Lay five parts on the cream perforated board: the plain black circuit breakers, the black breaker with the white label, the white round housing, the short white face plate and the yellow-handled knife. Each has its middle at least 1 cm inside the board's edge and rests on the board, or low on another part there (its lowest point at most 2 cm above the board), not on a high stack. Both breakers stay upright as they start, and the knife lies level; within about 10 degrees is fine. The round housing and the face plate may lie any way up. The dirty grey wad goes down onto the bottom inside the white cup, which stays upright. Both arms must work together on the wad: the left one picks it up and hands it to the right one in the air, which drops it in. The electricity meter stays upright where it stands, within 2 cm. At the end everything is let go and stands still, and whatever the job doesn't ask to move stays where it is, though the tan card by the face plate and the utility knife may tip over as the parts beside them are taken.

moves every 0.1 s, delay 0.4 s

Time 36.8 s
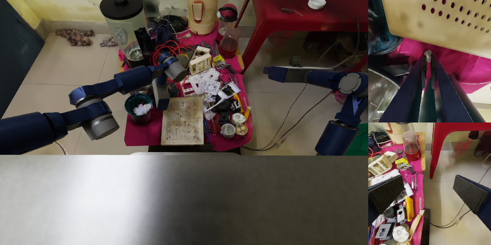C566 R592624364496567574600505500086e601624258 L463676350476597495522501403005e441583299 E500566

hold
hold
hold
hold
L500499500500500500514
L500499500500500500511
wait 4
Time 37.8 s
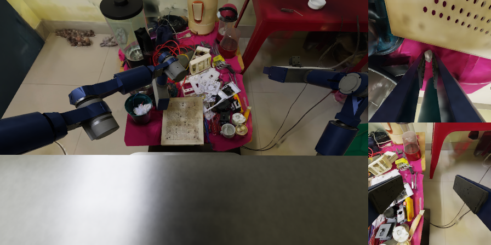C566 R592624364496567574600505500086e601624258 L464676350476597496522501403013e440583299 E500566

L499498500
L499496500
L499497500500500500491
L500499500500500500491
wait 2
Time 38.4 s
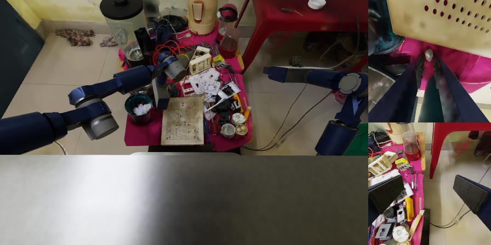C566 R592624364496567574600505500086e601624258 L463675351476597496522501403015e440583299 E500566

hold
hold
hold
hold
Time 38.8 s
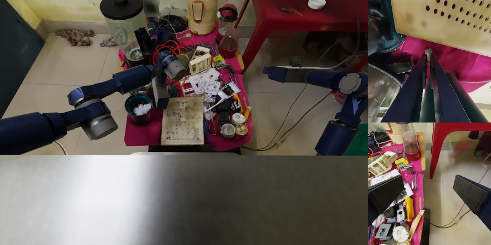C566 R592624364496567574600505500086e601624258 L463675351476597496522501403004e439583300 E500566

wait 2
L503489500
L505479501
L505465501
L504454501
L501450501
L500449501
L500449501
L500448501
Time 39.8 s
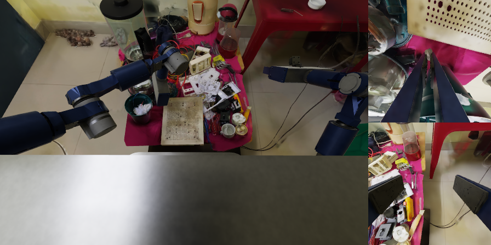C566 R592624364496567574600505500086e601624258 L465664351476597496522501402004e438583300 E500566

L500470501
L500492501
hold
hold
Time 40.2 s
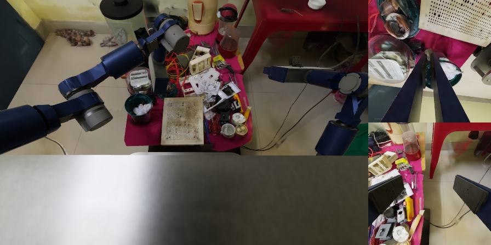C566 R592624364496567574600505500086e601624258 L465643351476597496522501402004e436579303 E500566

hold
L506503494498499497500e500503499
L522513480494496490500e498512495
L541523463488492480500e496525490
L557522449482487471500e495535483
L568513441477482465500e494544476
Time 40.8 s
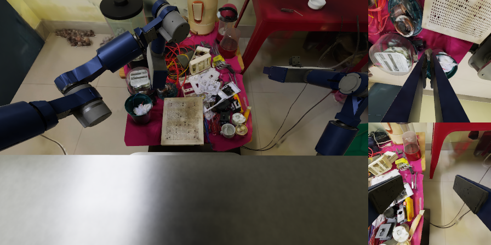C566 R592624364496567574600505500086e601624258 L466637351476597496522501403004e436577304 E500566

L569498443474477462500e493548468
L560481453472472462500e492550461
L544467468471469463500e492548454
L523459485471468464500e493544449
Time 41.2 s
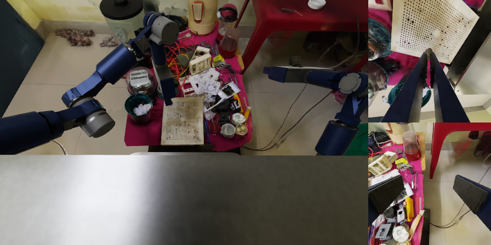C566 R592624364496567574600505500086e601624258 L485645334512596474533471410004e434588298 E500566

L500459499472468468500e493538447
L482465508475470473500e494531447
L470472511479473478500e495524451
L465480509483477483500e497517457
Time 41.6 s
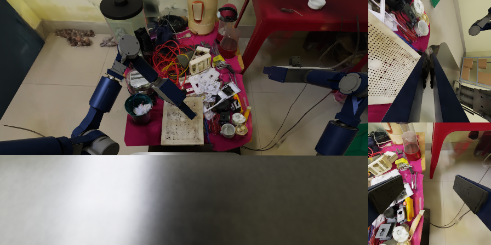C566 R592624364496567574600505500086e601624258 L507636317573556461533421448004e431608282 E500566

L469488506488483488500e498511467
L481494503493491494500e498505481
L493498501498497498500e499502494
hold
